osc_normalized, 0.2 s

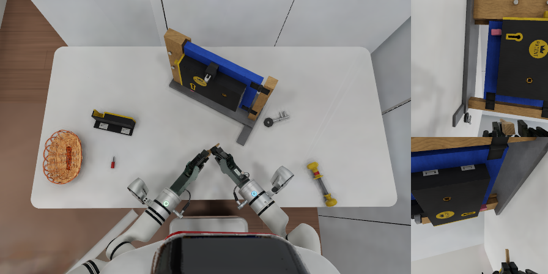R 302 -19 120, 77 60 -21, -26 0 -96, 3. L 281 15 125, 76 -62 -20, 25 -1 97, 29. Camera 147 19 872, 25 -1 -97, -2 -100 1

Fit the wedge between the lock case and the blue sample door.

[0.000, 0.000, 0.000, 0.000, 0.000, 0.000, 1.00, 0.032, -0.027, -0.009, 0.000, 0.000, 0.000, 1.00]
